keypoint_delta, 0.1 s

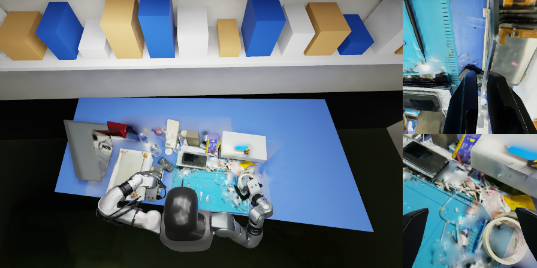R 227 953 161, -37 57 73, 90 5 42, 82. L -204 1021 172, 2 99 15, -99 0 15, 9. Camera 1157, 2 91 41, 100 -2 0

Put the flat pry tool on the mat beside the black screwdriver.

R500500500 L530517503513498512496497514
